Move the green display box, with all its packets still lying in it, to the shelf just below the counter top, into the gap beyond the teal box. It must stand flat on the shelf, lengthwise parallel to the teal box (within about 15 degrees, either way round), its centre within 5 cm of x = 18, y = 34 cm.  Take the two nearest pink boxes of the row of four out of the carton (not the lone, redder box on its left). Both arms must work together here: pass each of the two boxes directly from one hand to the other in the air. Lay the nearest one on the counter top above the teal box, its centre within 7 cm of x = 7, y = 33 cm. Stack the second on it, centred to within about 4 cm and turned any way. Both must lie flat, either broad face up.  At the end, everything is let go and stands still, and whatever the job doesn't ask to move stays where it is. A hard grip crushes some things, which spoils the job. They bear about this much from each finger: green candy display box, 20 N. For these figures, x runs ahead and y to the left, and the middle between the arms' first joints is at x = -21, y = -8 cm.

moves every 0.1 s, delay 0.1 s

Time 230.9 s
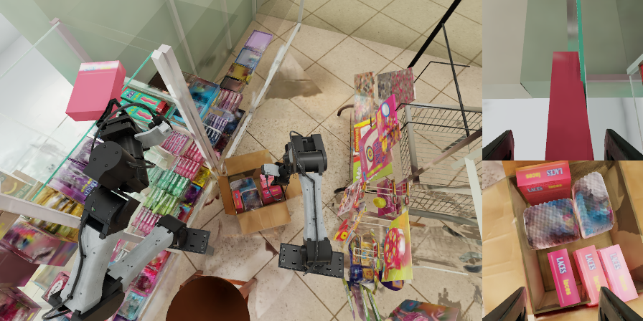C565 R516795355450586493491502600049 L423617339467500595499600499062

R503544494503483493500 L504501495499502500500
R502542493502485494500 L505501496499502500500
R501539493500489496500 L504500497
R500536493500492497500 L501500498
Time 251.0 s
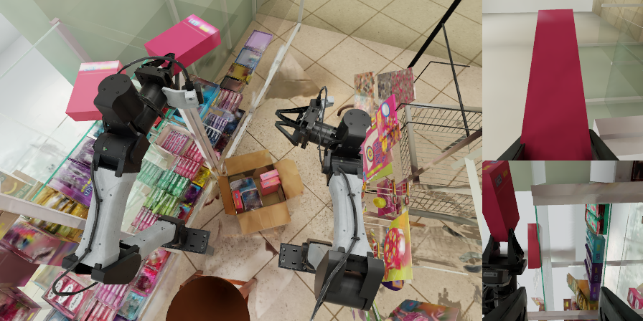C565 R514643345411500546499600498049 L452607365522507597497600493036

L464474497505472499500
L464478495504472499500
L464481493504472499500
L464485491504471499500
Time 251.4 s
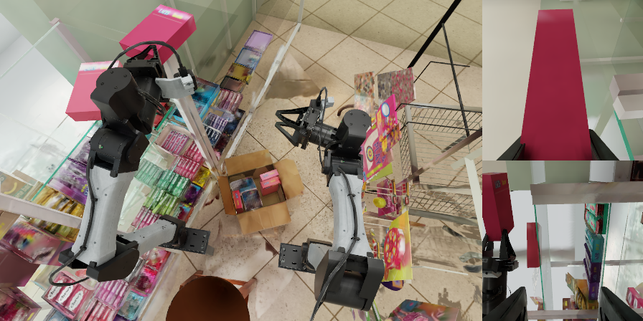C565 R513643345411501546500600499049 L443601365496505600497600494036

L464489488504471499500
L463492483503471499500
L463493479503471499500
L464493475504471499500
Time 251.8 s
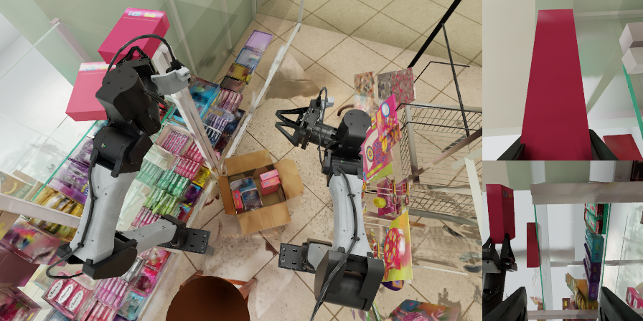C565 R513643345411501546500600499049 L434600362469504595497600495036

L465494472504471499500
L467496468503471499500
L468499466502472499500
L471501465502473499500
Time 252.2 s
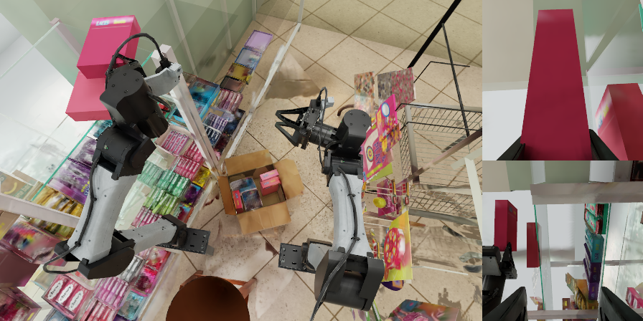C565 R513643345411501546500600499049 L426599354444502583498600496036

L473502464502473498500
L481518473502480499500
L488532483502487499500
L495535492498494501500
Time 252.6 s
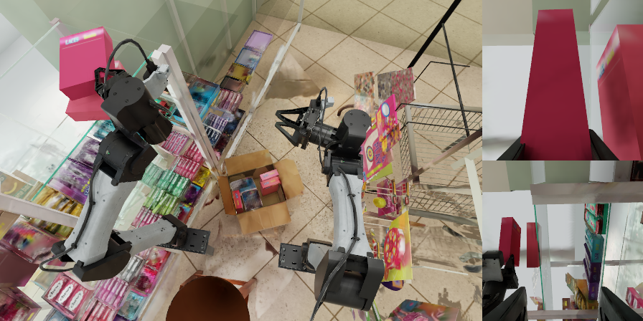C565 R513643345411501546500600499049 L419602345428500569502600502036

L500530499496498503500
L502519502
L503512503
L503507502498502501527
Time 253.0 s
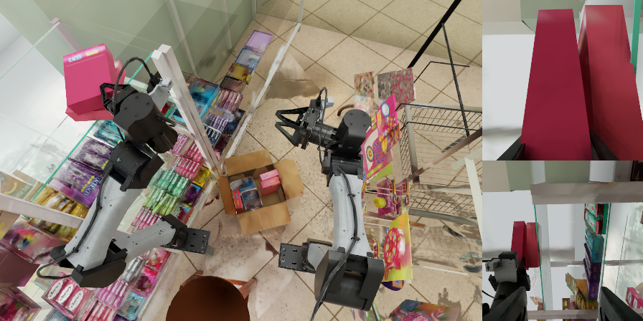C565 R513643345411501546500600499049 L418608344426500567499600499036

L503506502499502501527
L509505503499506500514
L516504505499510500500
L521505507499512501500
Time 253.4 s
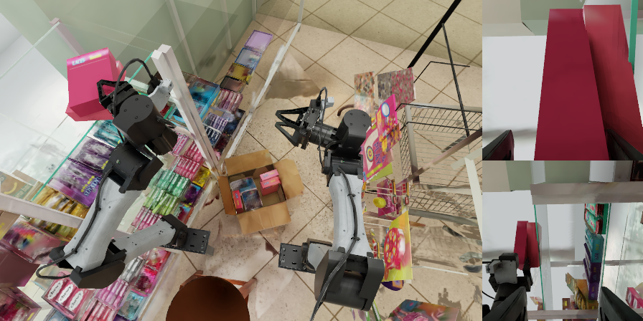C565 R513643345411501546500600499049 L420608344428501569498600497062

L522502507500512499500
L520503507500512500500
L519503507500511500500
L519502507500511500500
